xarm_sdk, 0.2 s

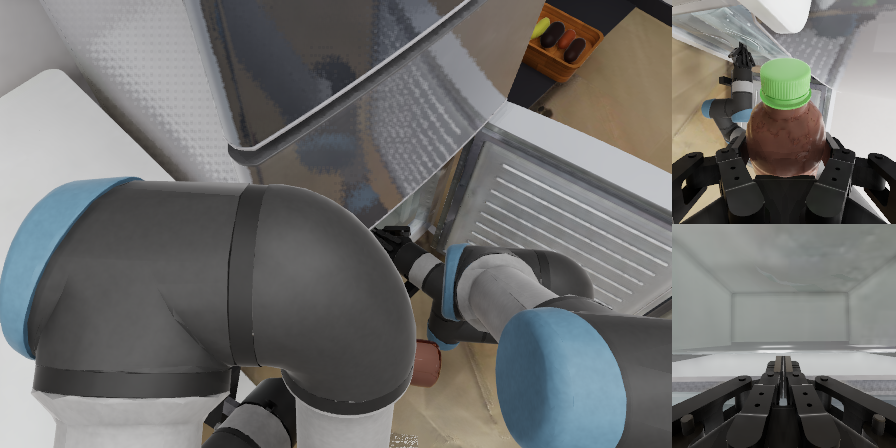R 554 -417 -429, 96 -2 -27, 2 100 0, 1. L 333 -76 16, 17 -83 -52, 20 -49 85, 60. Camera 187 59 757, 33 -33 -89, -71 -71 0
right.set_servo_cartesian([554.0, -416.5, -429.2, 179.8, 74.6, 178.8])
right.set_gripper_position(12)
left.set_servo_cartesian([333.0, -75.9, 16.1, 121.7, 4.9, 14.7])
left.set_gripper_position(602)

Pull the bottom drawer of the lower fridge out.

right.set_servo_cartesian([553.1, -416.5, -430.8, 179.9, 74.6, 178.8])
right.set_gripper_position(0)
left.set_servo_cartesian([326.1, -85.0, 6.0, 121.0, 8.3, 15.1])
left.set_gripper_position(203)
